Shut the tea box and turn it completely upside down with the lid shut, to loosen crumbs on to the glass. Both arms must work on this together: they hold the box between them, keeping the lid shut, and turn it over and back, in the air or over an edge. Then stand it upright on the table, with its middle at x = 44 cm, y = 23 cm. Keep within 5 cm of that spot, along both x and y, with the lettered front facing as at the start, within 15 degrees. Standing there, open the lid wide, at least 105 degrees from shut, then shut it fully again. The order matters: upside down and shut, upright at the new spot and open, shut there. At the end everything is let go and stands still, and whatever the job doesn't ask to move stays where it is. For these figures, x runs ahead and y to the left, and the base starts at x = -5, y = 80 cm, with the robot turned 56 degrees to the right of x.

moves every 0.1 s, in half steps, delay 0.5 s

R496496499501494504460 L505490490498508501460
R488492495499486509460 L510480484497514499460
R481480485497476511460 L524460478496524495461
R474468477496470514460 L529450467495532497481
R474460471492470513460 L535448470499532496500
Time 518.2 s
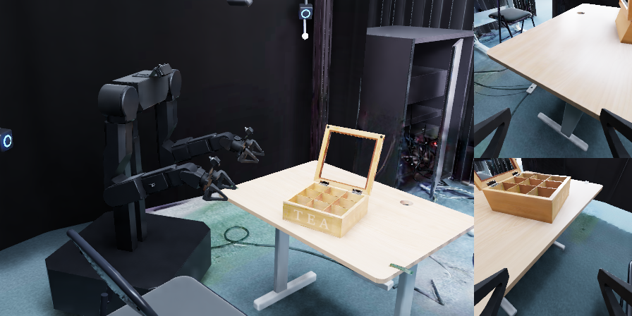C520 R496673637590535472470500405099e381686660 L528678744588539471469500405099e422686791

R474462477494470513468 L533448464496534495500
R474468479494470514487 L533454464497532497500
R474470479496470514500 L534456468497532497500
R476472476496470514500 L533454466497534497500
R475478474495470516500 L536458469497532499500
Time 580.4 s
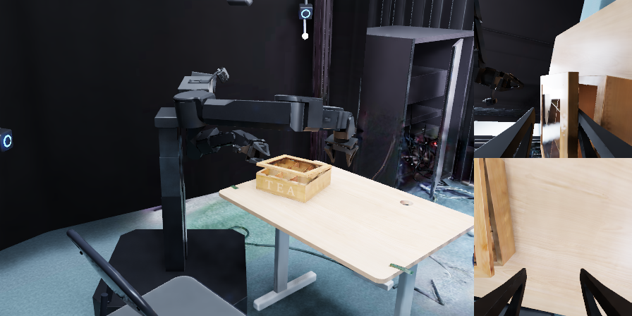C520 R597650652509599513580501440059e539578594 L531664698546516413473596504045e455672792

L464490522
L478490514
L480490510
L480488510
L476488510e494472528
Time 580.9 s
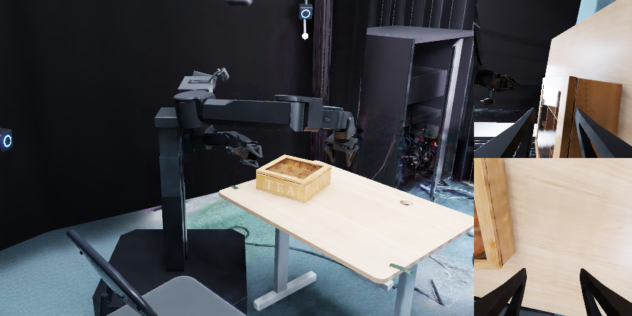C520 R597650652509599513580501440059e539578594 L523667702545517412473596505045e448666798

L478490508e498472526
L478490506
L476490504
L478490504
L486492504
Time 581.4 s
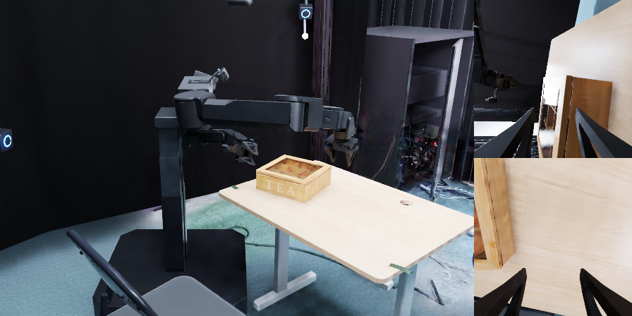C520 R597650652509599513580501440059e539578594 L519665705546517413473596505045e444662802

L492494502
L492494500
L492496500
L492494500
L494496500
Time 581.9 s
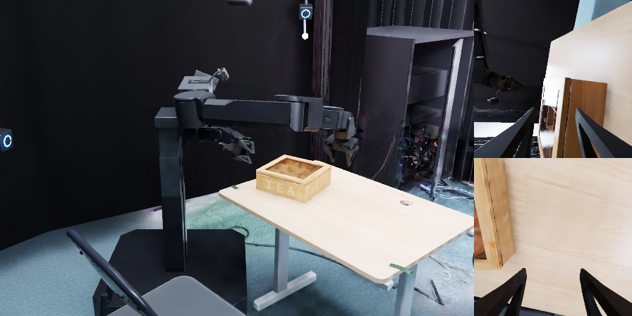C520 R597650652509599513580501440059e539578594 L516664707545518412473596506045e442658805

L496498500
hold
hold
hold
hold
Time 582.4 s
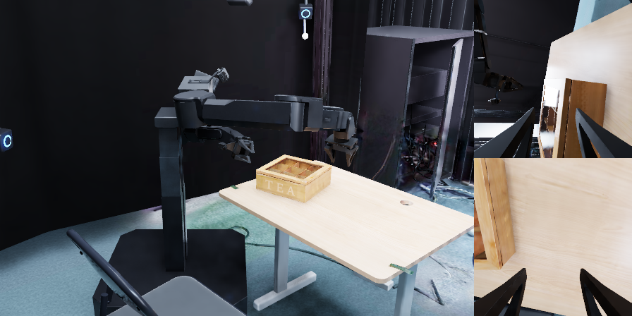C520 R597650652509599513580501440059e539578594 L516664707544518412473596506045e442657806

hold
hold
hold
hold
hold
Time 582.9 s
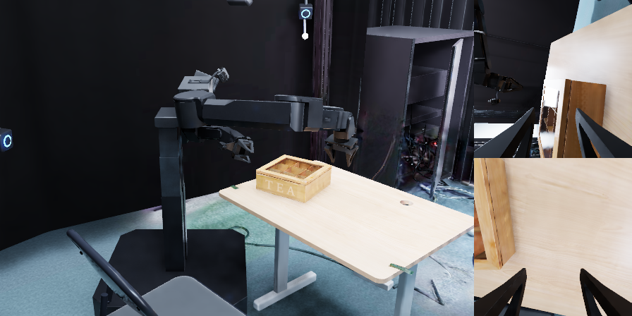C520 R597650652509599513580501440059e539578594 L515664707544518412473596506045e442657806

hold
hold
hold
hold
hold
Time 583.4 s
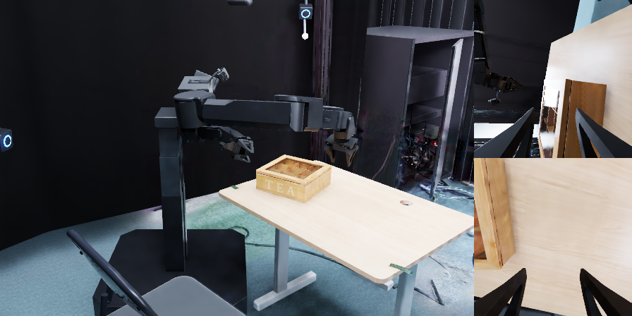C520 R597650652509599513580501440059e539578594 L515664707544518412473596506045e442657806

done
